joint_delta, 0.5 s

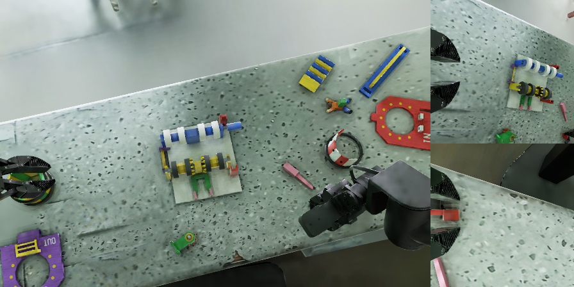R joints -69 -90 100 -140 7 27 58, 245 -295 26, -4 13 -99, 93 37 1, 36. L joints -101 90 -97 -119 43 34 -61, 401 301 212, 14 -56 -82, -97 -25 0, 26. Camera 148 -13 1018, 31 -5 -95, -17 -99 0

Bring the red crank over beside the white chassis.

R508512508507505507488498 L500500500500500500500501
